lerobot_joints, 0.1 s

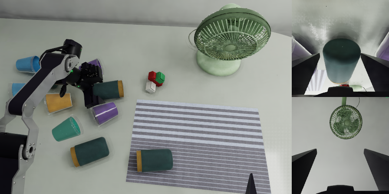R joints 3 3 1 0 1 -4, 242 -282 224, 100 3 -3, -4 100 -7, 88. L joints -3 150 128 -56 24 69, 540 194 30, 17 -41 -89, 96 28 5, 87. Camera 146 -9 744, 47 5 -88, 9 -100 0
{"right_j1.pos": 2.6, "right_j2.pos": 2.6, "right_j3.pos": 1.2, "right_j4.pos": 0.3, "right_j5.pos": 1.3, "right_j6.pos": -4.1, "right_grip.pos": 100, "left_j1.pos": -3.0, "left_j2.pos": 149.8, "left_j3.pos": 127.6, "left_j4.pos": -55.7, "left_j5.pos": 23.6, "left_j6.pos": 69.3, "left_grip.pos": 99}

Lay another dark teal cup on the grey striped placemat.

{"right_j1.pos": 2.6, "right_j2.pos": 2.6, "right_j3.pos": 1.2, "right_j4.pos": 0.3, "right_j5.pos": 1.3, "right_j6.pos": -4.1, "right_grip.pos": 100, "left_j1.pos": -3.0, "left_j2.pos": 149.8, "left_j3.pos": 127.6, "left_j4.pos": -55.7, "left_j5.pos": 23.6, "left_j6.pos": 69.2, "left_grip.pos": 95}
